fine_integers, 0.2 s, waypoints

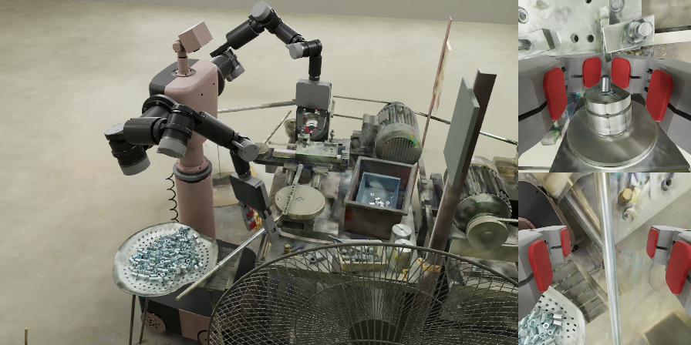R 395 -213 129, 21 10 -97, 87 -47 14, 106. L 410 366 236, 0 1 -100, -100 -1 0, 11. Camera 851 -1469 1318, -29 77 -56, 94 35 0
39476,-21256,12949,26473,16015,3576,10600,41031,36647,23573,-22283,22010,48,1120

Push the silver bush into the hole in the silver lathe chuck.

39468,-21233,12940,26475,16017,3576,10597,40947,36770,23576,-22274,22028,34,1094
